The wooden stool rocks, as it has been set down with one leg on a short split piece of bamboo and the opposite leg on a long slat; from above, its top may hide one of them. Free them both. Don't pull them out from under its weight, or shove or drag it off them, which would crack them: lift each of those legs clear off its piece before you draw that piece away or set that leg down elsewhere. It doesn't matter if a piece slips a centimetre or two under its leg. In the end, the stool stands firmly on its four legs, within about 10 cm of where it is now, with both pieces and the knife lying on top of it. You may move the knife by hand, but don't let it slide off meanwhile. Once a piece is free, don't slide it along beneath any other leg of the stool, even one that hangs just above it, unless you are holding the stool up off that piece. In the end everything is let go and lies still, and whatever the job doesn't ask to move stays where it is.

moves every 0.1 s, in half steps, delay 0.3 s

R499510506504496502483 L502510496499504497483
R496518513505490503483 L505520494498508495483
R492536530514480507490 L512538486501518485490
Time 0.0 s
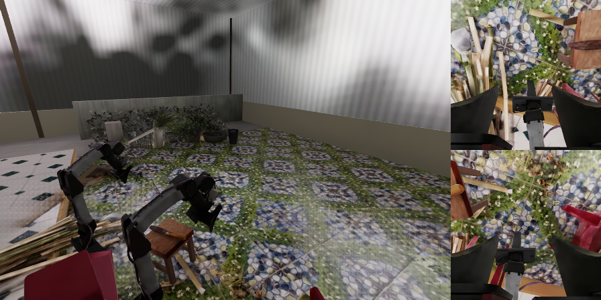C519 R480654442531588536579498438087 L337655551527590535581499441087

R488546543522470509500 L519546474502526477500
R478566558531456515500 L523564458502538468500
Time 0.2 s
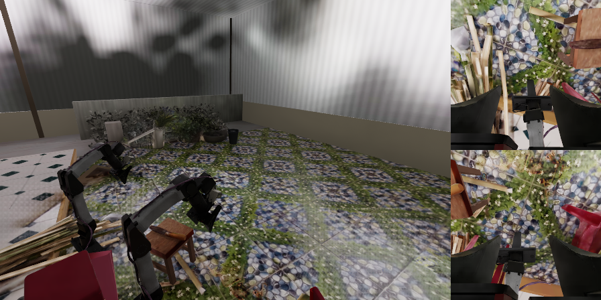C519 R480656443529589535579498439075 L338658550526591533580499440075

R473578569536446518500 L530580452501546461500
R466590579541436520500 L535594446499554457500
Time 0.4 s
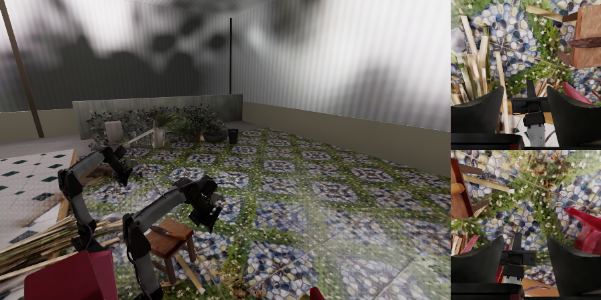C519 R480661445526589538581501442070 L339663550529590531578496437070

R463592584544432519500 L542600442501560453500
R463594589547430518500 L544600442503564453500
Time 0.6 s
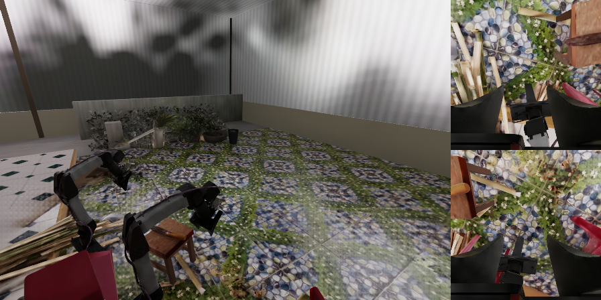C519 R480668450518587546586508450070 L340670548538588529572491432070

R462600591545428518500 L546596442509566451500
R460604590545428518500 L547594445511566450500
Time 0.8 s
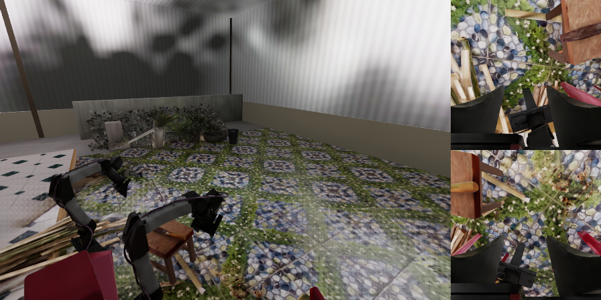C519 R479677456507583555592516464070 L341681544549585522563483424070

R459602589547428514500 L546592447514564449500
R456598590550430511500 L545594449516562450500
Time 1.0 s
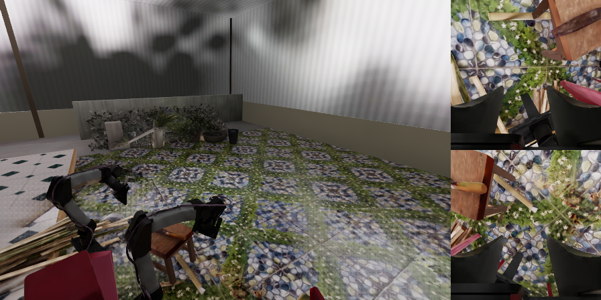C519 R477686462494577564596522482070 L343692540559579513550476416070

R453596591552430508500 L543598448517562452500
R454594589555434505500 L542600447519560452500
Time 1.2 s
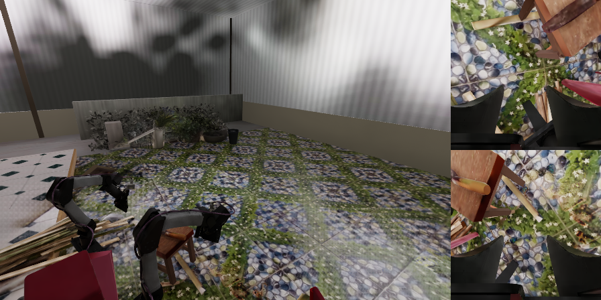C519 R477697468480570568596528499070 L346702535569573504534473410070

R457594588557436501500 L542598447522558451500
R459590589561440499500 L541596444524554452500
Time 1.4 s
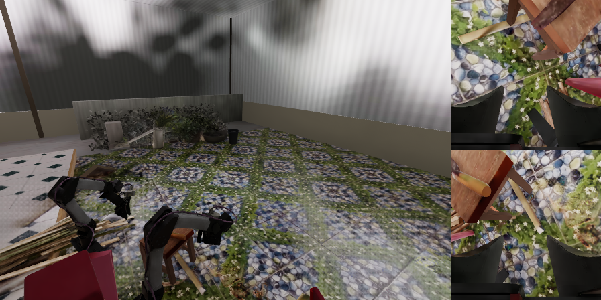C519 R475705474470565570595529513070 L348710533574567497521473406070

R470584597565442494500 L539594443526552451500
R478572600568450489500 L541588444528546451500
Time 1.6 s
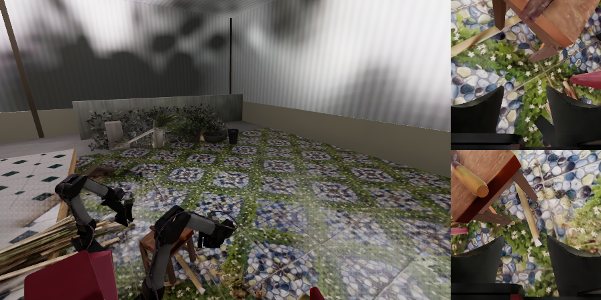C519 R472718481454554570589529535070 L350723528580558485501475403070

R479568597568454489500 L542584447527542453500
R475558588558462491500 L542568451519532460500
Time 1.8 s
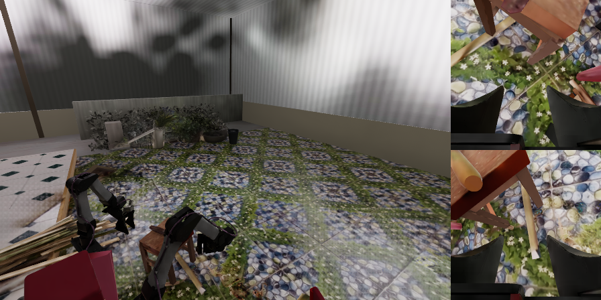C519 R468729486443546568582526551070 L353734524583552477486480403070

R473552583554470491500 L542560456514526467500
R472534566540480495500 L538540463506516474500
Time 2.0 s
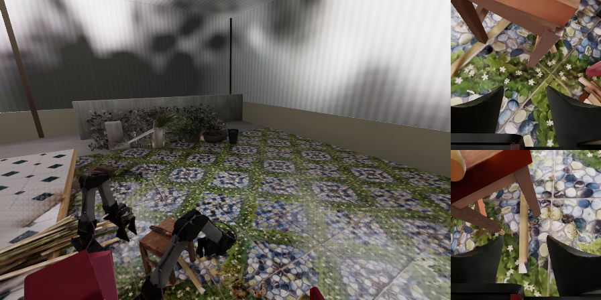C519 R467736491437540566577520561070 L354742521584547472476487404070

R472520553530486499500 L533528465495510484500
R479506539519492503500 L524512469487504491500
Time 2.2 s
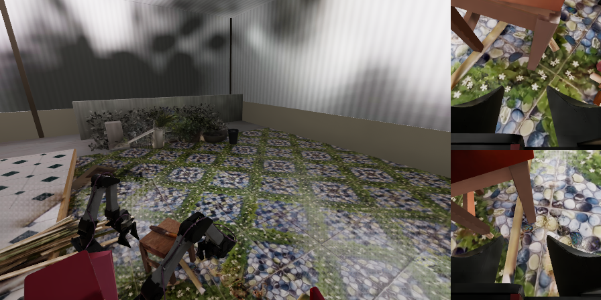C519 R465746498430533564569507572070 L358752517585541467464501407070

R483498530513496504500 L516506472482502496500
R488494521507496508500 L509498478483500498500
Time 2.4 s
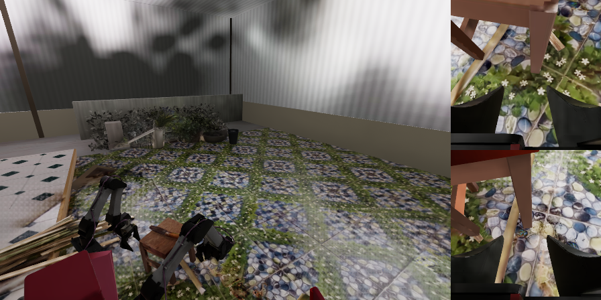C519 R463750502428530563566500575070 L361756516586538466460509409070

R486494511502498510500 L504494482486500497500
R488494510503498508500 L504490487488502497500
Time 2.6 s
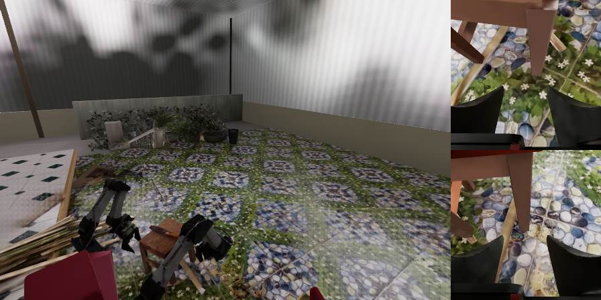C519 R462752505428528563564493577070 L363758515586536465459511410070

R488492507503496508500 L503492488491502496500
R486494506503496508500 L503492488494502495500
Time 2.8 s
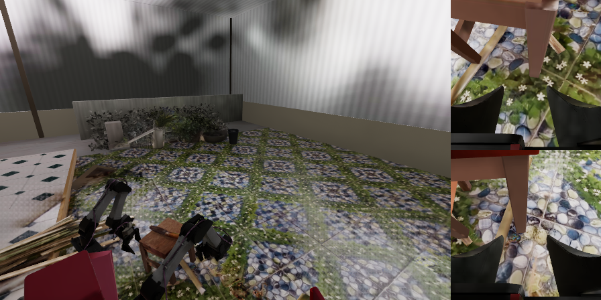C519 R462752506428528563564492577070 L364759514586536465459509409070

R489492508505496507500 L505492489494504495500
R493492510506498505500 L503492490494504495500
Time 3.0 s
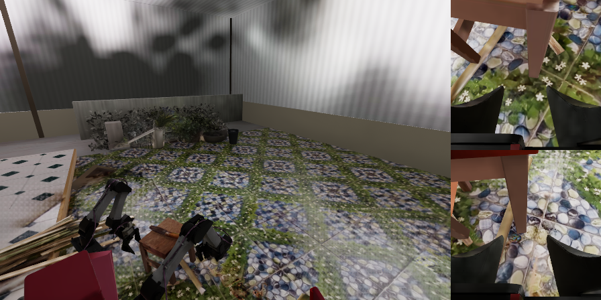C519 R462752506428528563564493576070 L364759514586536465460508409070

R496494507 L504494493495502496500
R500496504 L504496502
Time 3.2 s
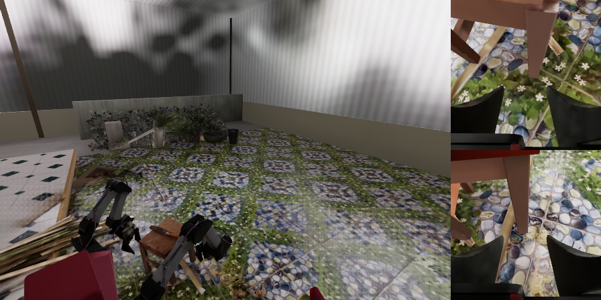C519 R461752506427527563564494577070 L364759514587535464460507409070

L503498504
hold
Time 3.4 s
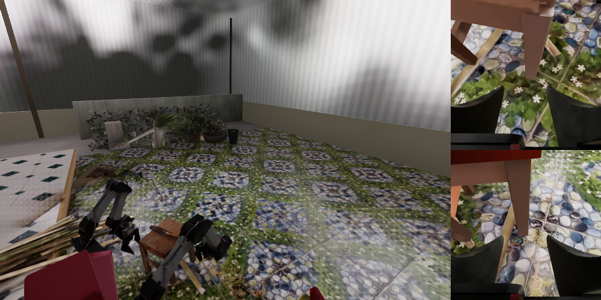C519 R460752506426526563563494577070 L364758512586534463459505409070

hold
hold
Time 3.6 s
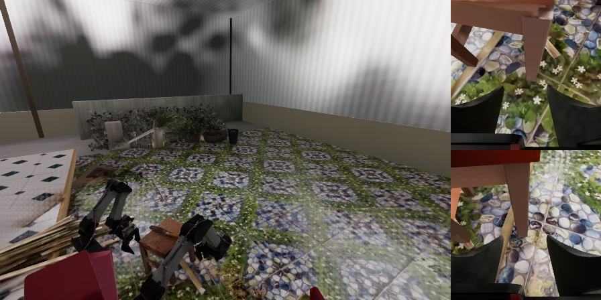C519 R460751507426524563563494577070 L364758512587532462459506409070

hold
R496500505500498500491 L504502497502502501492
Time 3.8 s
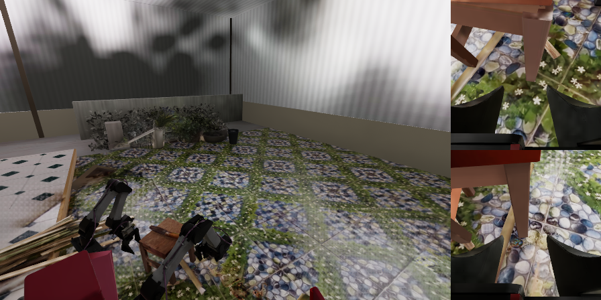C519 R460751507426524563563494577070 L364758512587532462459505409070

R490500506498498499491 L508504493502504501492
R477502511498496499495 L520506483502508501495
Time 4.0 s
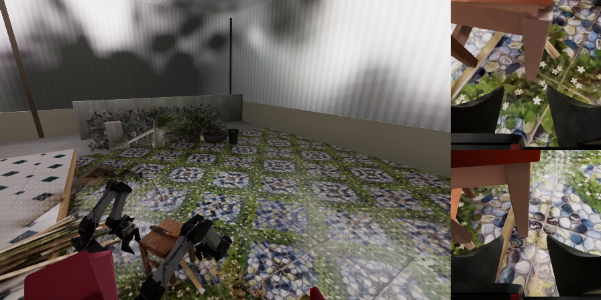C519 R460751507426524563563494577070 L364758512587532462459505409070

R464502514498494499500 L528510476501510503500
R455506516496494500500 L533514469497510505500
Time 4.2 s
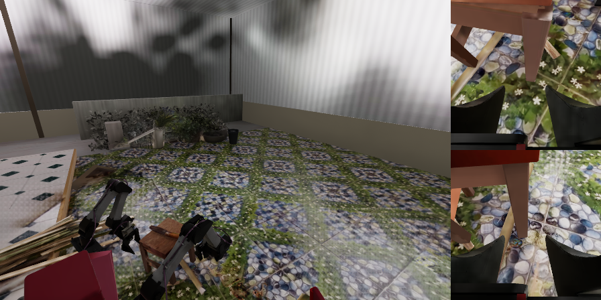C519 R460751507426524563563494577066 L364758512587532462458505409066

R449510513493494501500 L536520468496508509500
R449518508489496504500 L536522473495504511500
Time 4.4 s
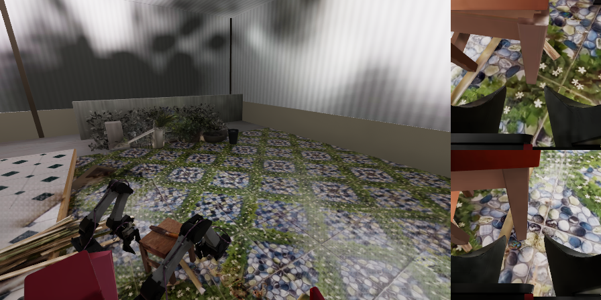C519 R458751509425523562562492578062 L367758510586531459455509411062

R451524505487496505500 L537524480495502511500
R459528502484498505500 L533524487496498509500
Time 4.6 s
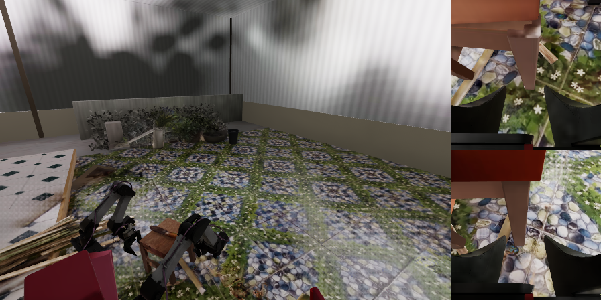C519 R455750512424523560560489579062 L370758507584531455450510414062

R464532500485498504500 L533522492498498508500
R477526502488500501500 L524520496497496510500
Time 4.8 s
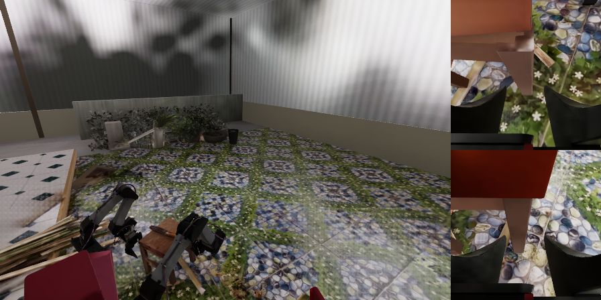C519 R451750515422522559558488581062 L373759504582531452447509416062

R488518503492502498500 L520514501499494506500
R496510503493502496500 L513510509503494504500
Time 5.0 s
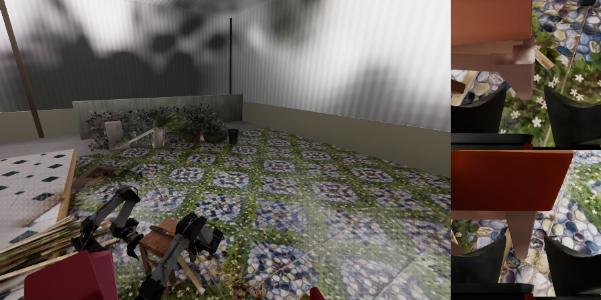C519 R448751516421522557556490582062 L375760502581531450445509417062

R503510499493504496500 L507508508502494505500
R504508500495504497500 L506506510503494504500
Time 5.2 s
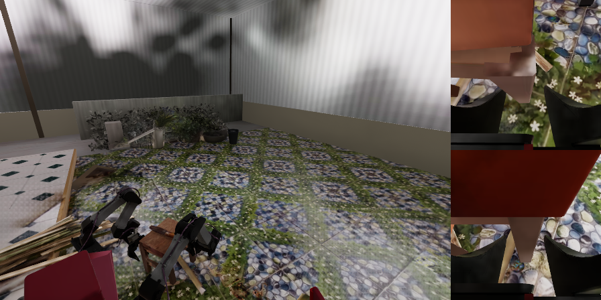C519 R445753516420522555555493583062 L377762501580532449444507417062

R504508500495502496500 L506506510503494504500
R504508497 L506504510504496502500
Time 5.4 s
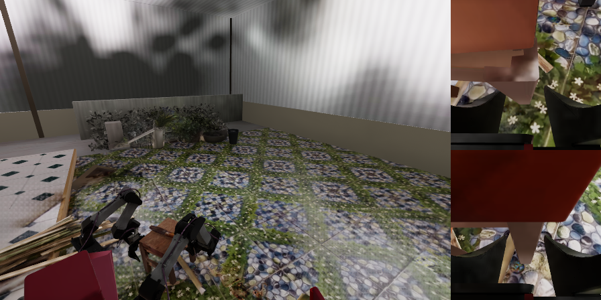C519 R445753516420522555555494583062 L378762500580532449445506417062

R503508499 L506504510
R504504502 L505504509
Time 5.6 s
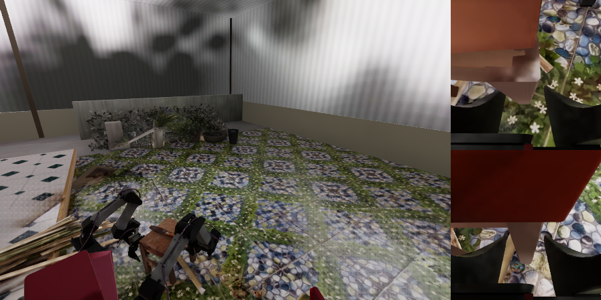C519 R445753516420523555556494583062 L378762500580532449445505417062

L504502506
L503500504
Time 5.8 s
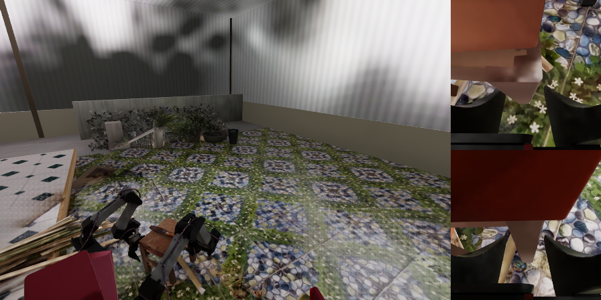C519 R445754516420524555556496583062 L378762501580533450445505416062

hold
hold
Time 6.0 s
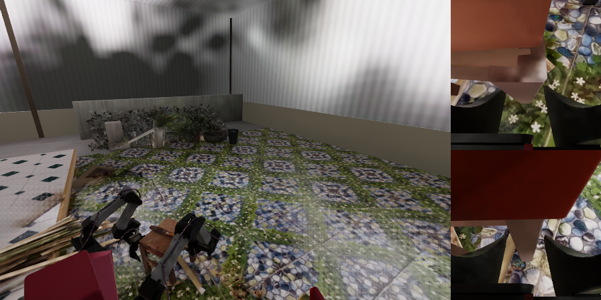C519 R445754516421525555556495583062 L378763501580533451446506416062

hold
R500498500499500502460 L502498501500500500460
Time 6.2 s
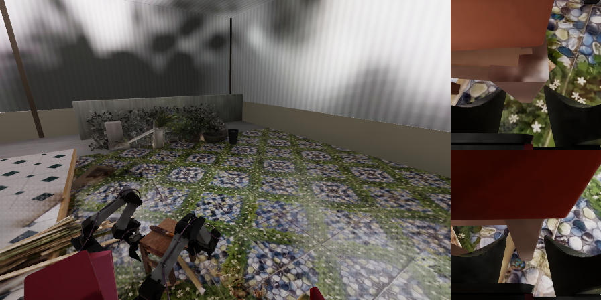C519 R445754516421525556556495583062 L378763501580534451446506416062

R500498500499500502460 L502498501500500500460
R500498500499500502460 L502498501500500500460
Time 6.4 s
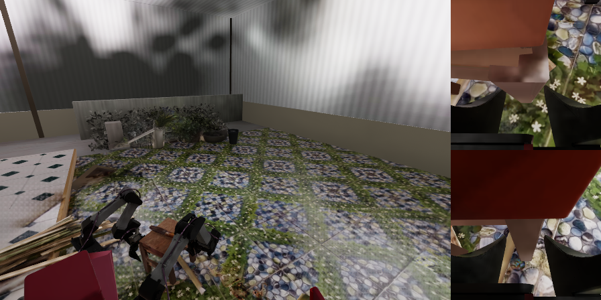C519 R445754516421525555556494583062 L378763501580534451446506416062

R498500499501500503470 L502498501500500500470
R498500499501500503470 L502498501500500500470
